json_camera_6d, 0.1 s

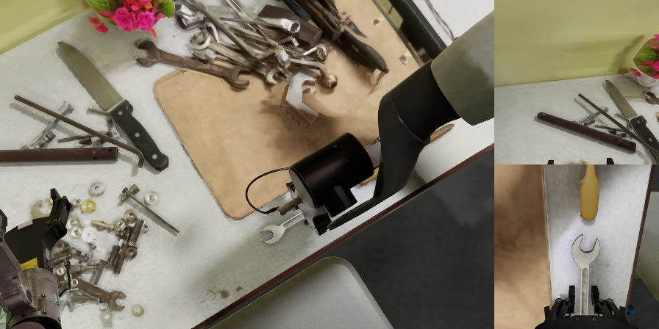R 90 72 942, -1 25 97, 52 83 -21, 21. L -297 62 837, -30 -60 74, 92 -38 7, 71. Camera 941, 0 -25 -97
{"right": {"position": [0.090, 0.072, 0.942], "rotation": [0.854, -0.501, 0.138, 0.520, 0.828, -0.210], "gripper": 0.021}, "left": {"position": [-0.297, 0.062, 0.837], "rotation": [-0.241, -0.707, -0.665, 0.924, -0.378, 0.066], "gripper": 0.071}}

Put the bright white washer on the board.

{"right": {"position": [0.091, 0.072, 0.942], "rotation": [0.856, -0.500, 0.132, 0.517, 0.831, -0.205], "gripper": 0.022}, "left": {"position": [-0.297, 0.062, 0.837], "rotation": [-0.241, -0.707, -0.665, 0.924, -0.378, 0.066], "gripper": 0.071}}
